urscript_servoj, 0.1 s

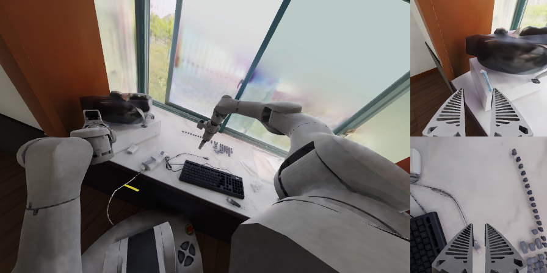R joints 44 -58 -115 -79 56 -57 34, 557 -413 76, 11 1 -99, 64 -77 6, 29. L joints 49 -12 15 -131 -20 74 47, 602 147 191, 81 16 -57, 20 -98 0, 69. Base. Head -29 44. Camera 51 -3 653, 63 -51 -59, -40 -86 31
servoj([0.7689, -1.0116, -2.0045, -1.3718, 0.9799, -0.9902, 0.5944]) # right
rq_move(194) # right
servoj([0.8602, -0.2023, 0.2538, -2.2820, -0.3410, 1.2954, 0.8190]) # left
rq_move(109) # left
set_base([0.000, 0.000, 0.0000])
set_head([-0.5131, 0.7661])

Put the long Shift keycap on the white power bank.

servoj([0.7638, -1.1010, -2.0265, -1.2762, 0.9309, -0.8580, 0.6769]) # right
rq_move(195) # right
rq_move(106) # left
set_base([0.000, 0.000, 0.0001])
set_head([-0.5129, 0.7635])
